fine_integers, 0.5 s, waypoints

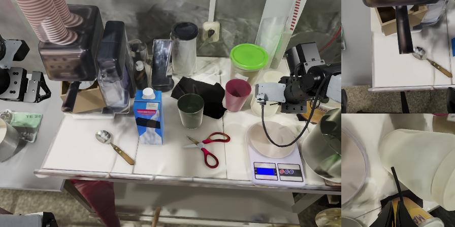R 424 -274 144, 49 -3 -87, 87 -2 49, 6. L 274 401 317, 49 -1 -87, -3 -100 0, 98. Camera -86 16 721, 61 7 -79, 7 -100 -4
42371,-27356,14407,19487,18945,4830,615,27427,40056,31679,30362,-409,7945,9815

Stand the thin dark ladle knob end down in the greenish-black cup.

41889,-28732,14085,16727,15459,4511,1440,27430,40056,31688,30360,-412,7953,9820
